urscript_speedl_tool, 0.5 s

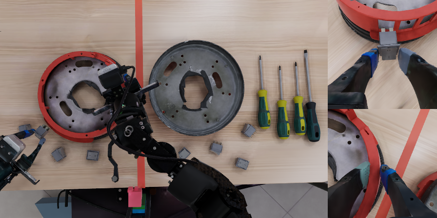R -81 737 77, -22 75 63, 91 -7 41, 13. L -284 740 -67, 48 69 54, 73 2 -68, 25. Camera 808, 4 100 0, 100 -4 0

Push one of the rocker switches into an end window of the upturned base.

speedl(in_tool([0.000, 0.000, 0.000, 0.00, 0.00, 0.00]), a=5) # right
rq_move(255) # right
speedl(in_tool([0.006, -0.005, 0.010, 0.02, 0.10, 0.14]), a=5) # left
rq_move(255) # left
